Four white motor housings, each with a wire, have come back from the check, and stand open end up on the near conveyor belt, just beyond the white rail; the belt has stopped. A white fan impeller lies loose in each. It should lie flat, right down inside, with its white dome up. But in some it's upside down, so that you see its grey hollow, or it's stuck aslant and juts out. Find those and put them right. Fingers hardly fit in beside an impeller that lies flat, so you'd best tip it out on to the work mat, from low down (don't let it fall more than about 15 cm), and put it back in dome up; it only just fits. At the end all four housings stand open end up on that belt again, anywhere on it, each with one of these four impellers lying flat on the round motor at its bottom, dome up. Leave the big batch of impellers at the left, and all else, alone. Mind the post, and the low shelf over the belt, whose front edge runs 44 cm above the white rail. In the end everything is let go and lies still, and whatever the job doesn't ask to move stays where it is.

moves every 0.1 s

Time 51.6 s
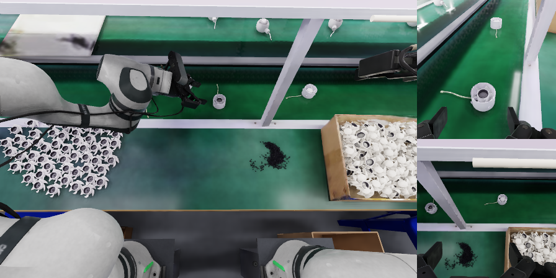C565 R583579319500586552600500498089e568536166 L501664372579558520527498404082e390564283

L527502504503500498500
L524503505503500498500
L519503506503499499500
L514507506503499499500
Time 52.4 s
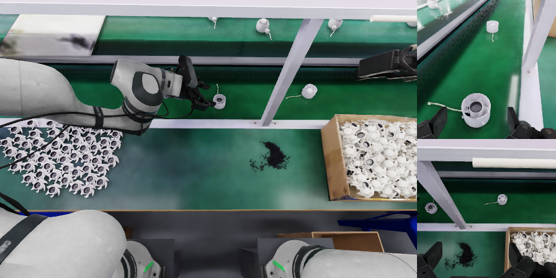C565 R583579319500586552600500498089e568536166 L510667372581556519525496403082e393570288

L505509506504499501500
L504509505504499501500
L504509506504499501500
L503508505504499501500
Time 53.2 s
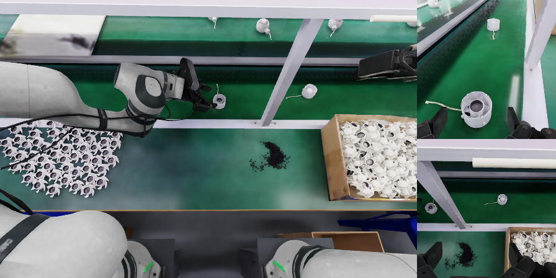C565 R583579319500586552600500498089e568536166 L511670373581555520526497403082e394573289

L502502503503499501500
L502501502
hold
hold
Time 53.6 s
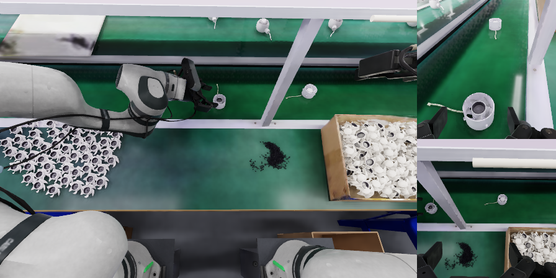C565 R583579319500586552600500498089e568536166 L512670374580556522526499404082e394574290

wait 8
L505507501
L511514503
L515519504
L519522507
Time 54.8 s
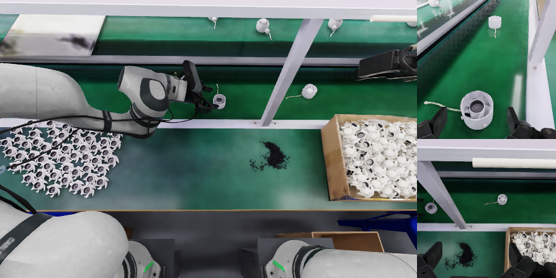C565 R583579319500586552600500498089e568536166 L513673373580556521526499404082e395575291

L519521508
L518518509
L513513508
L509510508
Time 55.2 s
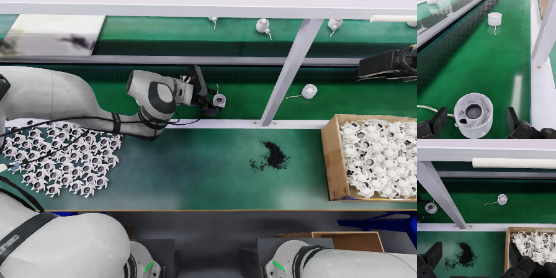C565 R583579319500586552600500498089e568536166 L517677374580555521526499404082e398579294

L506506507
L504504506
L503503504
L503503504
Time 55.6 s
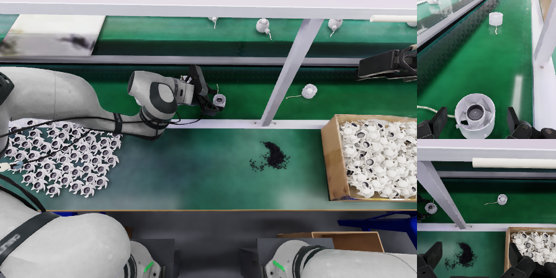C565 R583579319500586552600500498089e568536166 L517678375581555522527499404082e399580295

L503503503
L503503503
L503502502501500501460
L502501501501500501460
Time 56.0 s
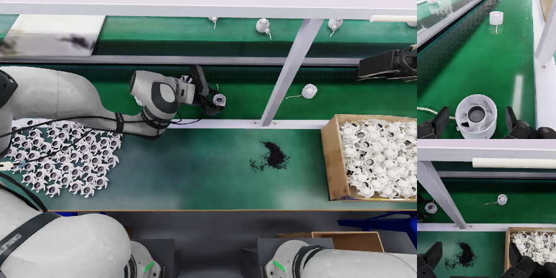C565 R583579319500586552600500498089e568536166 L518679376580556522526499404078e399581295

L501500500500500500460
L499500500500500500460
L498500500500500500460
L498500500500500500460
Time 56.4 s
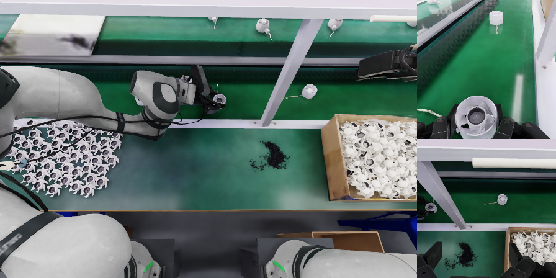C565 R583579319500586552600500498089e568536166 L519679376580556522526500404053e400581296

L498500500500500500460
L498500500500500500460
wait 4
L498485499
L498471499
L498460495498499500490
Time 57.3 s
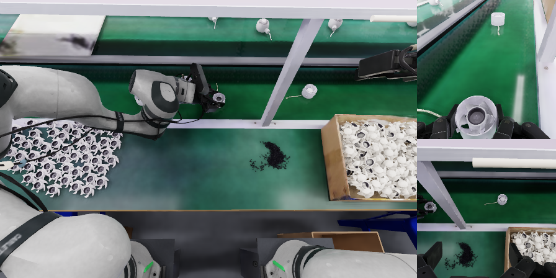C565 R583579319500586552600500498089e568536166 L518678377580555523527501404053e400580295

L498453489496498500490
L494459475490494500490
L490467465485490500490
L486477455481486500490
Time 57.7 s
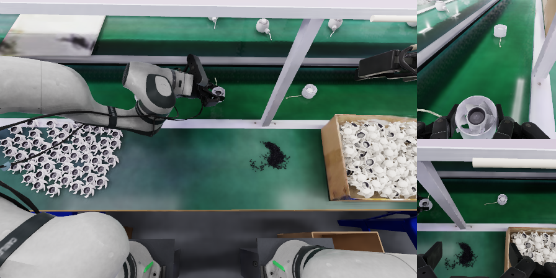C565 R583579319500586552600500498089e568536166 L517667376580555524531497405053e398573292

L483484450479484500490
L482487447477483500490
L482488447477482500490
L481488447477482501490
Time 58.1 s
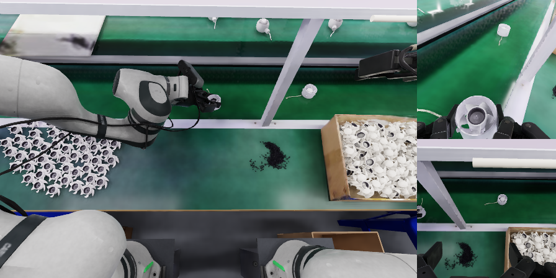C565 R583579319500586552600500498089e568536166 L511664364577558526547477415053e394563286

L481488447477482501490
L481489447477482501490
L480490448477481501490
L480491448477481501490
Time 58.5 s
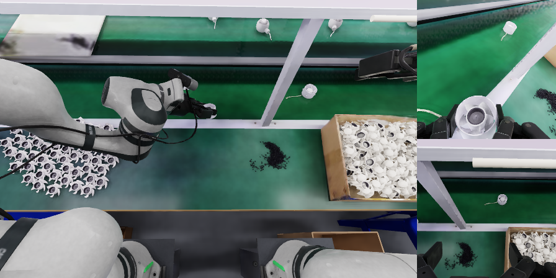C565 R583579319500586552600500498089e568536166 L507662354574562527558462428053e392556280

L480492447477481501490
L480492448477482501490
L481493450478483502490
L485496462484487502490
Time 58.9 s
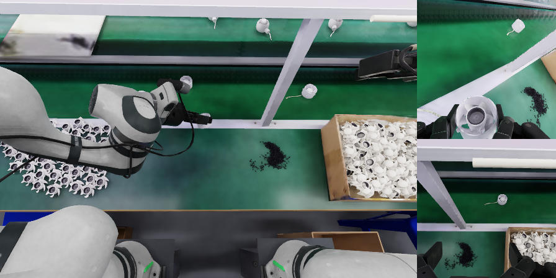C565 R583579319500586552600500498089e568536166 L502659341570566526569447450053e391547272

L488498469488490503490
L491499475490492502490
L495499480478480497490
L497499484466467491490
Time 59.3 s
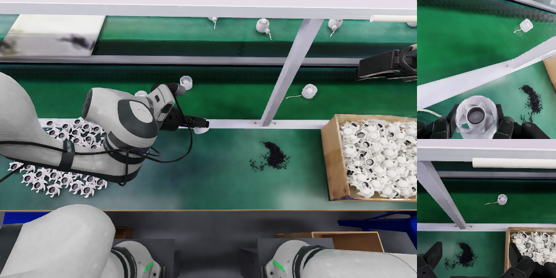C565 R583579319500586552600500498089e568536166 L499659337568569526573440467053e392543269

L498500487457458487490
L499499490454454485490
L500498494453452484490
L501498495452451483490
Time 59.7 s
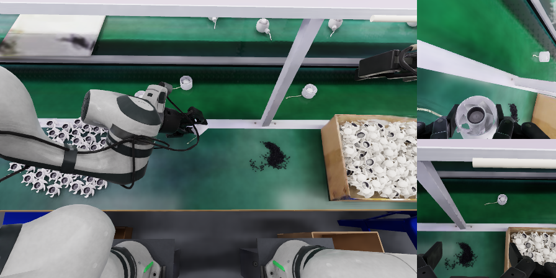C565 R583579319500586552600500498089e568536166 L498659335567570525567429521053e393542269

L503497496452450483490
L505497496451450482490
L507497496452450482490
L508497497452451481490
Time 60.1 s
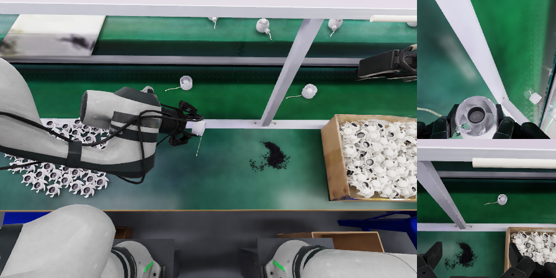C565 R583579319500586552600500498089e568536166 L497659334566571526523449583053e394541269

L509496497452451481490e517486505
L509496498452450481490
L507504498466465484490
L507510497481480487490e465560509
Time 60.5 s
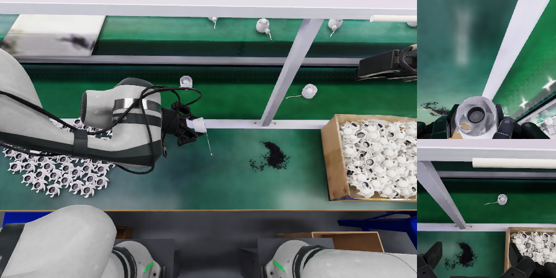C565 R583579319500586552600500498089e568536166 L497659335566570526478485597053e393543270

L507515497491491489490e453581505
L509516496496495488490e453583502
L511514496498497488490
L509507496500498490490
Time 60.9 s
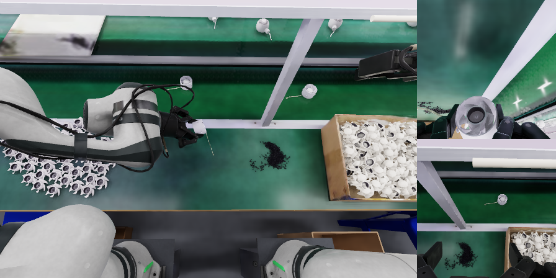C565 R583579319500586552600500498089e568536166 L497665335570566526472491596053e384559272

L508504494500499490490
L508502494502500489490e481533486
L507504493503501488490e482530483
L507502494504501489490
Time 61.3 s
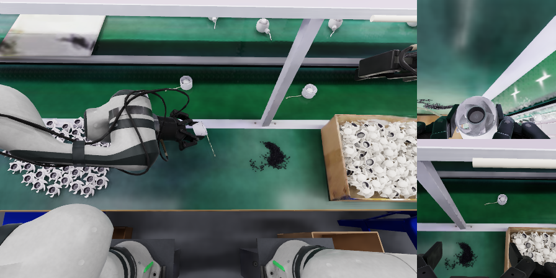C565 R583579319500586552600500498089e568536166 L498667335574561527471493595053e379567270

L506500496505500485490e483523479
L507497497507500482490
L506495497507501482490
L505495498506500485490
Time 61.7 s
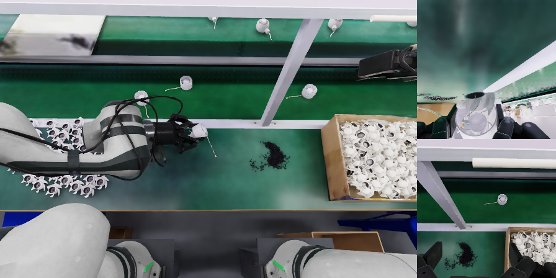C565 R583579319500586552600500498089e568536166 L498669334583548530469493595053e375572265

L504494498504500490490e492509487
L506493498503501494490
L507493497502501496490
L507493496501501497490
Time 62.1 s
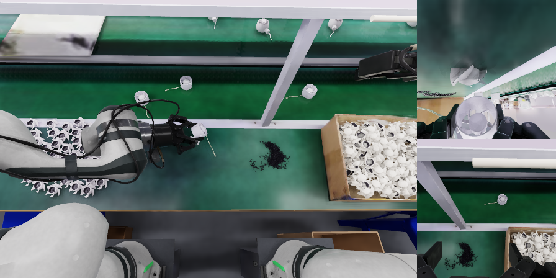C565 R583579319500586552600500498089e568536166 L498668335585543532469492595053e374574262

L506493496500501497490
L505494496
L503496496e499501497
L501498496e499501497
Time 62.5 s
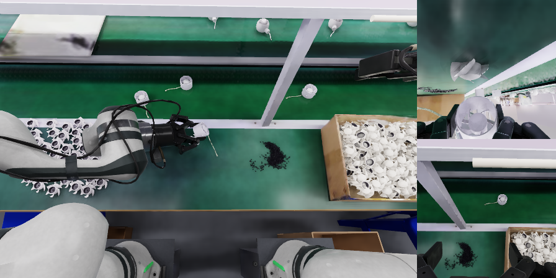C565 R583579319500586552600500498089e568536166 L500667335586541531469492595053e374574262

L500499497
L499500498
hold
hold
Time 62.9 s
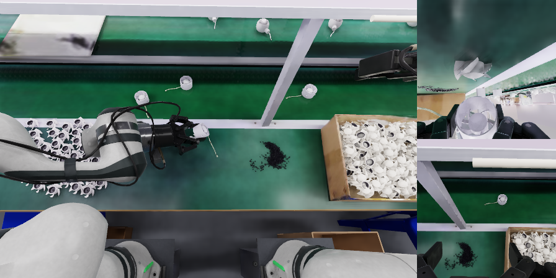C565 R583579319500586552600500498089e568536166 L500667334586541531470492595053e374574262

hold
hold
hold
L500482500
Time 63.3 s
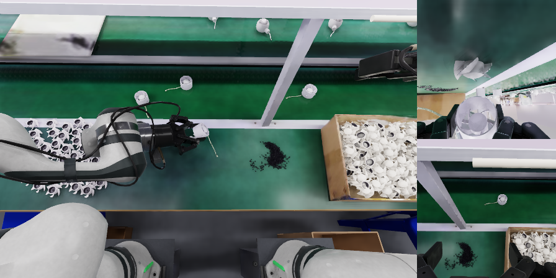C565 R583579319500586552600500498089e568536166 L499667334586541531469493595053e373574261

L500464500
L500465500521509508490
L497476498540519517490
L496491495556527524490
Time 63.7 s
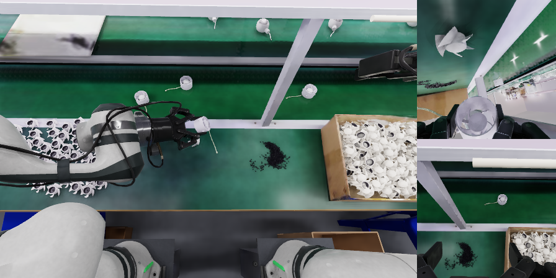C565 R583579319500586552600500498089e568536166 L500658335587539531480470593053e373571258

L496500495563530527490
L497502495567531527490
L498503496568531527490
L499502497569532526490
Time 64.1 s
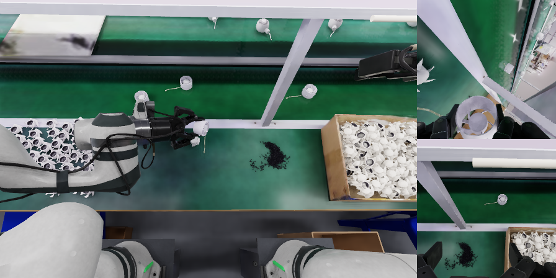C565 R583579319500586552600500498089e568536166 L500657334586541530520418554053e372572256

L499502499569531526490
L499502499569531526490
L499502500569531526490
L501505509555526521490
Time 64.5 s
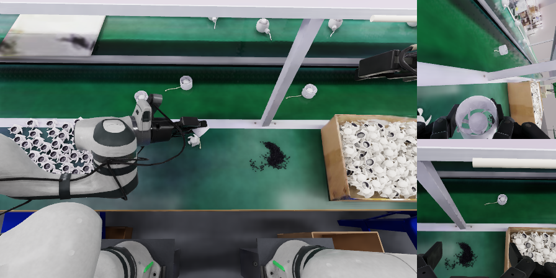C565 R583579319500586552600500498089e568536166 L500657334586541531546412489053e371575254

L502508519541521517490
L503511529530517514490
L505514535525517513490
L508516538523517513490
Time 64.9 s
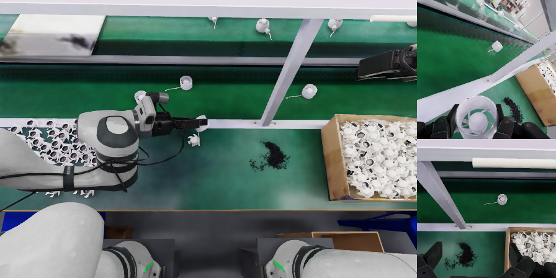C565 R583579319500586552600500498089e568536166 L500657339586541531551431449053e371575256

L508518538522518514490
L506518538521517514490
L505519537521517514490
L503518537520517515490
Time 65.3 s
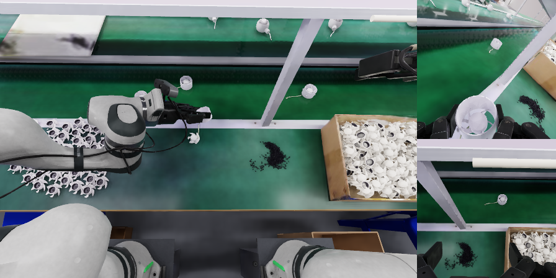C565 R583579319500586552600500498089e568536166 L503660351586544527548452427053e376575267

L503518537520517515490
L503517537520517515490
L503516537521518515490
L503516537521518515490
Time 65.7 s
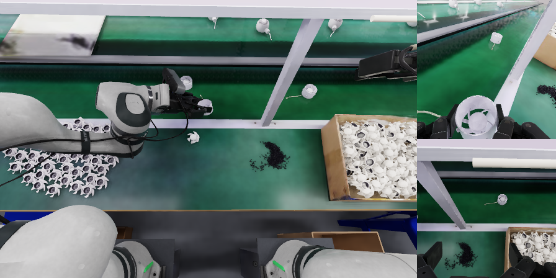C565 R583579319500586552600500498089e568536166 L505663360584548525541474413053e381575275

L503516537521517515490
L503519534518515514490
L503522530515513512490
L502525522510510509490
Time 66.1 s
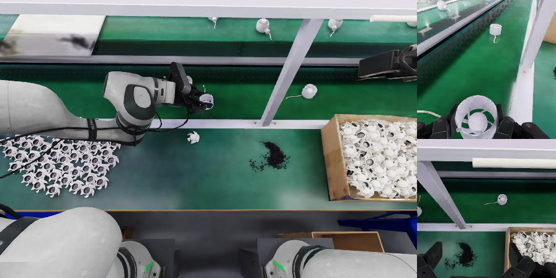C565 R583579319500586552600500498089e568536166 L506667367582552523532492406053e386575281

L501524516507507507490
L500522511505505505490
L501516509503504503490
L502513508502503501490
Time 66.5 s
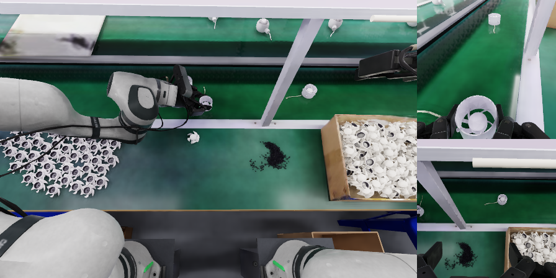C565 R583579319500586552600500498089e568536166 L505673369580556522528498404053e388577285

L503512508502502501490
L503512508
L504512508
L504511509
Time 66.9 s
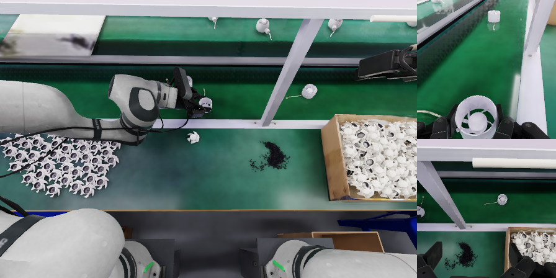C565 R583579319500586552600500498089e568536166 L505676369580555522528498404053e388578285

L504510509
L504508509
L503506509
L503504509
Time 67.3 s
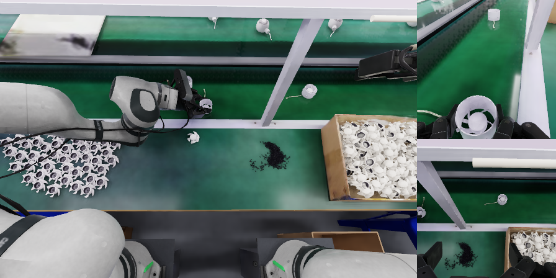C565 R583579319500586552600500498089e568536166 L505678369580555522527498404053e388580285

L503503509
L503502509
L503502508
L503502507502501501522
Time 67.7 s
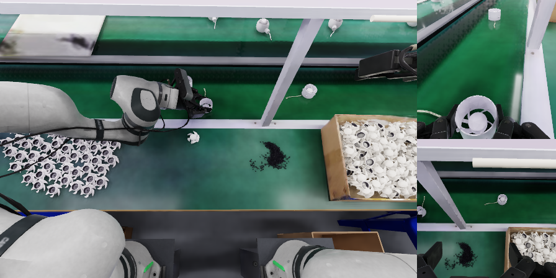C565 R583579319500586552600500498089e568536166 L505678370580555522527499404053e389580286

L502502505501501501522
L501502503500501500522
L499501501500500500514
L499501499499500500505
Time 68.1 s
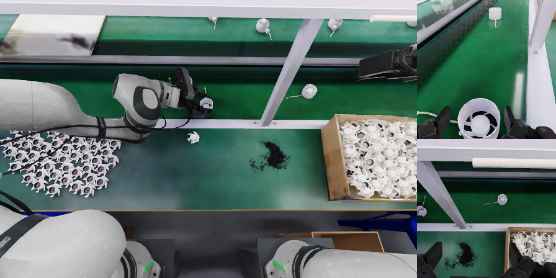C565 R583579319500586552600500498089e568536166 L506678372580556522526501404075e390580287

L499500498
L499499498
L499499498
L499499498
L499499499
L499499499
L499498499
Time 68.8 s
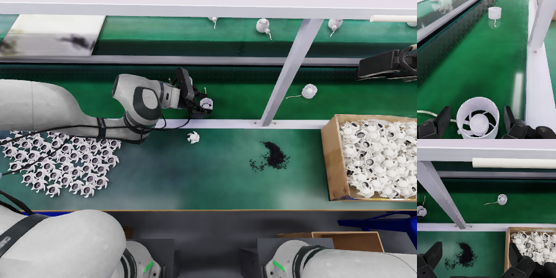C565 R583579319500586552600500498089e568536166 L506679372580556522526500404075e390580287

L499498499
L499498499
L499498499
L499498499
L499498499
L499498499
L499498499
L499498499
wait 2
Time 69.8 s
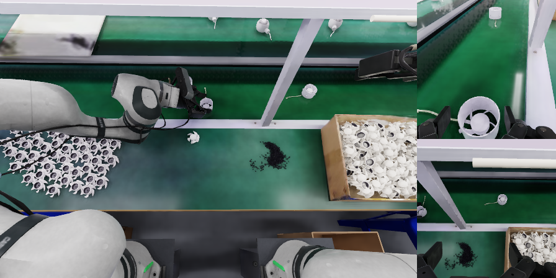C565 R583579319500586552600500498089e568536166 L506679372580556522526500404075e390580287

hold
hold
L498485499
L495471498
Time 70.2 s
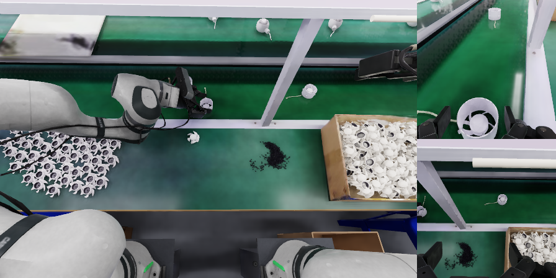C565 R583579319500586552600500498089e568536166 L506678371580556522526500403075e390580287

L491466488500499501500
L486468476499499504500
L484483462497498506500
L483494454496496508500
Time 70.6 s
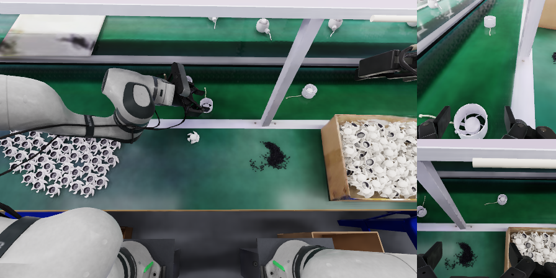C565 R583579319500586552600500498089e568536166 L504669367580556521525501403075e387572282

L483502452496495509500
L483505451496494510500
L482507452496494510500
L482507455497493510500
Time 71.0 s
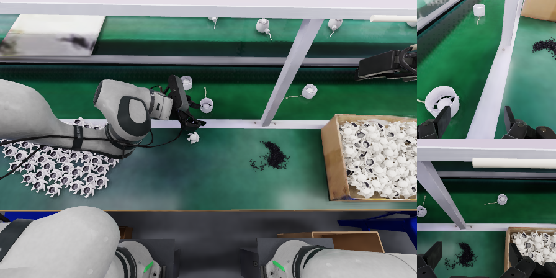C565 R583579319500586552600500498089e568536166 L499670350575563521527499404075e387561277

L483506460498493509500
L484505466498494508500
L486503473499495507500
L488501482499495506500
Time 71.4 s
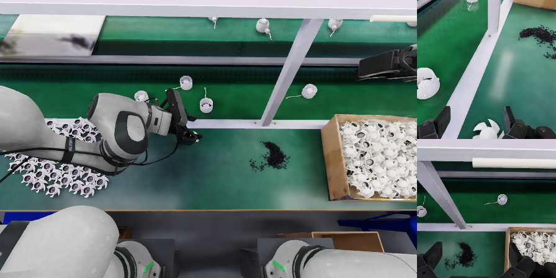C565 R583579319500586552600500498089e568536166 L496671339570568521529499404075e388553274

L490500488500495505500
L492500492500495504500
L493500494500495503500
L494500496500495503500
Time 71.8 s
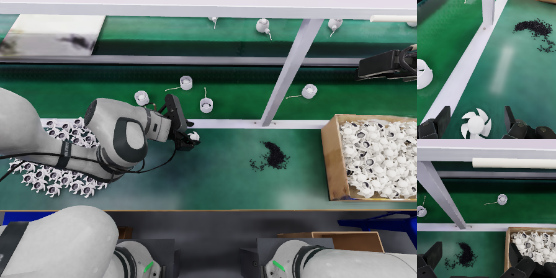C565 R583579319500586552600500498089e568536166 L494672334567571521531499405075e390549272

L495499497501496502500
L496499500501496502500
L496498500501496502500
L496498500501496501500
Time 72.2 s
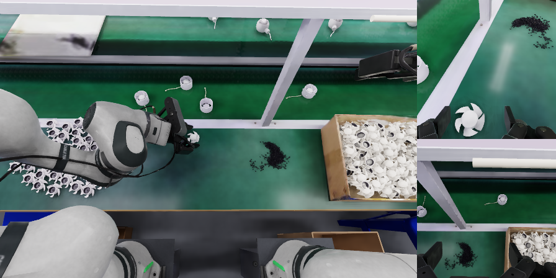C565 R583579319500586552600500498089e568536166 L493672331566573520531499405075e391547272

L497498502501496501500
L497498505501496501500
L498498507501496500500
L498497508502496500500
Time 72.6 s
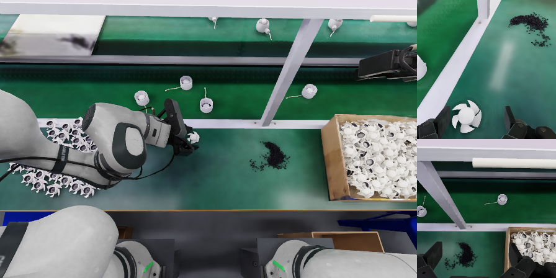C565 R583579319500586552600500498089e568536166 L493673330565573520531499405075e391546271

L499497508502496500500
L499497508502496500500
L500498507501497500500
L501499505
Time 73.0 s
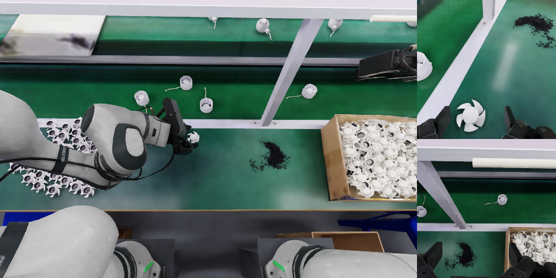C565 R583579319500586552600500498089e568536166 L492672331564573523534500406075e391546271

L502500503
L502500502
L503500501
L502500501
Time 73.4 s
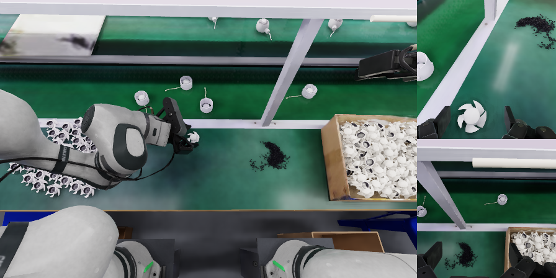C565 R583579319500586552600500498089e568536166 L492672332564573524535500406075e391546272

hold
hold
hold
L499500502
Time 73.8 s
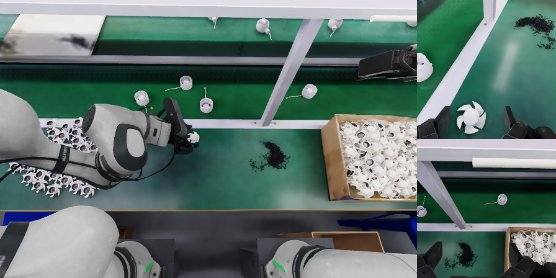C565 R583579319500586552600500498089e568536166 L492672332564573523534500406075e391546272

hold
hold
hold
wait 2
L502504505500500500492
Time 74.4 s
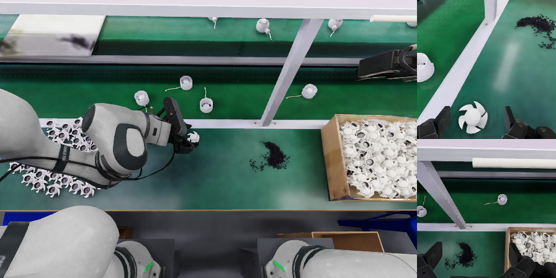C565 R583579319500586552600500498089e568536166 L492672332564573524534500406073e392546272

L503508510500500500492
L503511510500500499494
L503512508
L504511505
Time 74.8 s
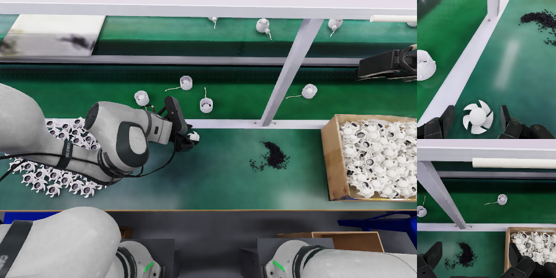C565 R583579319500586552600500498089e568536166 L492675334563574523534501406066e393547275

L504510502
L504508502
L504506502
L504504502
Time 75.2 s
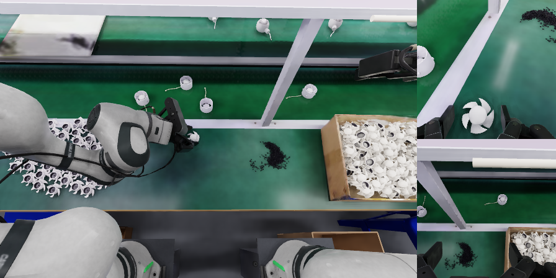C565 R583579319500586552600500498089e568536166 L492677334563574523535499406066e393549276

L504502502
L504501502
L504501501
L504501501
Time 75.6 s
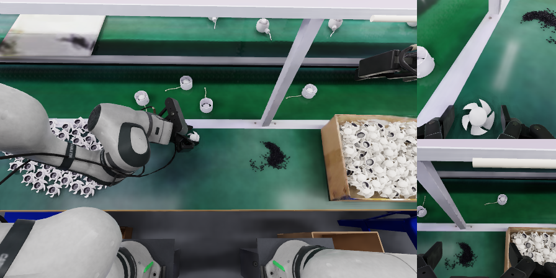C565 R583579319500586552600500498089e568536166 L492677335564573523535499406066e392550276

L503501501
L501501501501500500460
L500500501500500500460
L499500500500500500460
